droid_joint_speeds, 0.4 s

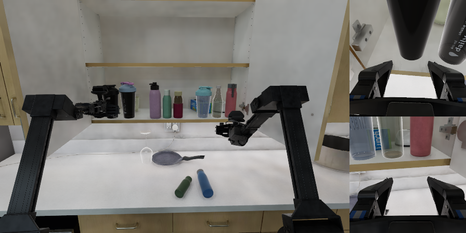R joints -1 29 12 11 -45 -9, 636 -337 330, 99 -16 4, -16 -99 1, 67. L joints 1 36 -29 3 13 -3, 721 304 380, 93 2 -36, 2 -100 0, 68. Camera -286 13 627, 96 -7 -25, -7 -100 0

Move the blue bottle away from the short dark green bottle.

[0.04, -0.06, 0.12, -0.04, 0.35, 0.06, 0.00, -0.01, -0.26, 0.48, -0.01, 0.00, 0.03, 0.00]
